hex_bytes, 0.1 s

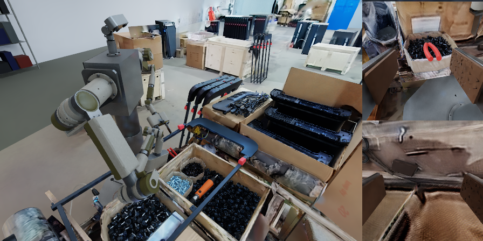R -166 880 683, -19 97 -17, 70 26 66, 83. L -107 804 1009, 52 46 -72, -80 -3 -60, 60. Camera 1002, 0 56 83, 100 0 0

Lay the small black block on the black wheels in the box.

80C7898A57F87E18590148008008008008008004FC
